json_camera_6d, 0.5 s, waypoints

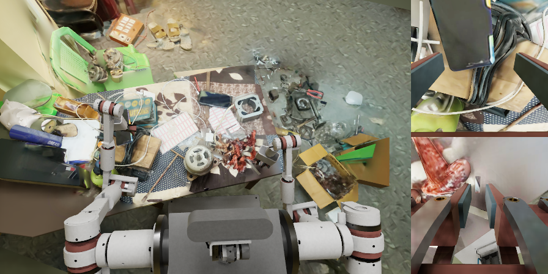R 265 131 1242, 1 33 94, 87 47 -17, 17. L -382 -12 1210, -1 32 95, 100 -7 3, 78. Camera 1239, -1 -34 -94
{"right": {"position": [0.265, 0.131, 1.242], "rotation": [0.501, -0.818, 0.283, 0.865, 0.471, -0.171], "gripper": 0.017}, "left": {"position": [-0.382, -0.012, 1.210], "rotation": [-0.072, -0.947, 0.314, 0.997, -0.065, 0.033], "gripper": 0.078}}

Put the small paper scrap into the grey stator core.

{"right": {"position": [0.267, 0.133, 1.245], "rotation": [0.504, -0.816, 0.285, 0.864, 0.471, -0.179], "gripper": 0.017}, "left": {"position": [-0.382, -0.011, 1.210], "rotation": [-0.072, -0.946, 0.316, 0.997, -0.065, 0.033], "gripper": 0.078}}
